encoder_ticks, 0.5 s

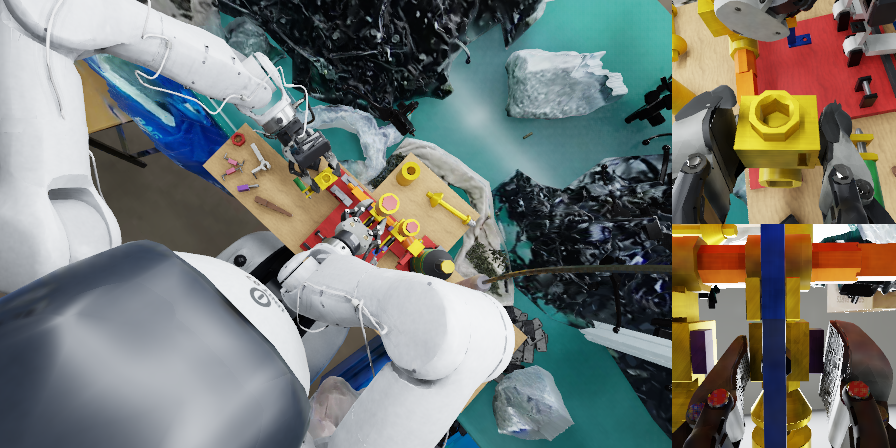R joints -149 102 128 -123 -55 -23 78, 369 -34 188, 81 -1 -59, 2 100 1, 43. L joints 156 48 -119 -97 44 -23 43, 346 93 215, -9 -90 -43, -98 16 -13, 46. Camera 241 -31 985, 6 6 -100, 69 -73 0
349,3213,3504,653,1426,1787,2932,43,3826,2591,696,944,2546,1788,2542,46

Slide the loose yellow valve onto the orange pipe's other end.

349,3213,3504,653,1426,1787,2932,0,3922,2657,696,1052,2456,1790,2640,1
